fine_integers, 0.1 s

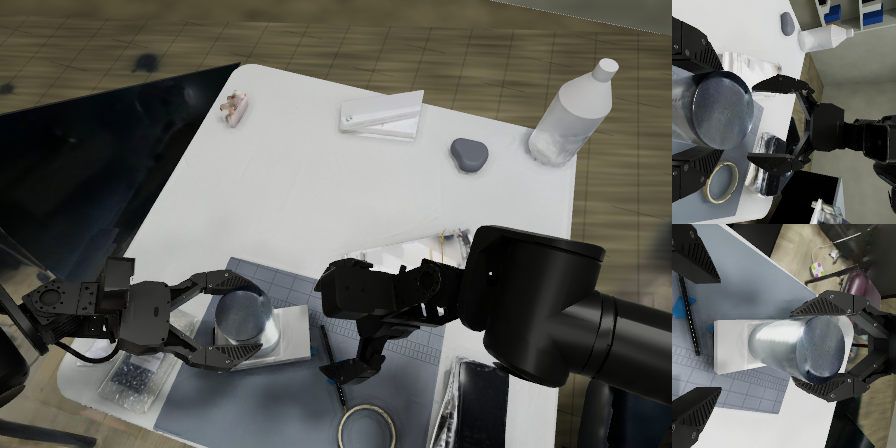R 316 83 114, -21 56 -80, 92 38 3, 108. L 298 165 152, 38 -82 -43, -91 -42 1, 76. Camera 172 10 759, 44 14 -89, 30 -95 0
31623,8348,11410,-14241,-21452,-5098,10780,29827,16544,15208,19006,-12107,11981,7568

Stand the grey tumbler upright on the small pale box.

31604,8366,11430,-14237,-21439,-5092,10777,30019,16550,14978,19016,-12101,12017,3408
